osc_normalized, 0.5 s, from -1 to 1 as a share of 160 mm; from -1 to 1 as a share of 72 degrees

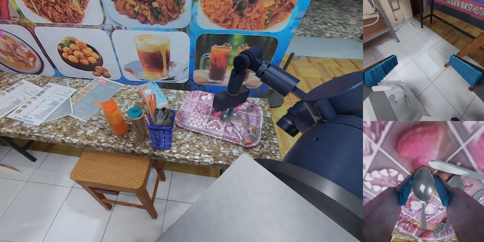R 419 -614 21, 1 0 -100, -31 -95 -1, 37. L 580 421 -158, 75 1 -66, -1 -100 -3, 91. Base. Head -42 50. Camera 133 -55 682, 48 -43 -76, -67 -74 -1

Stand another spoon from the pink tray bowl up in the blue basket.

[0.039, 0.111, 0.297, -0.014, -0.085, 0.178, 1.00, 0.000, 0.000, 0.000, 0.000, 0.000, 0.000, -0.99, 0.000, 0.000, 0.000, 0.000, 0.000]
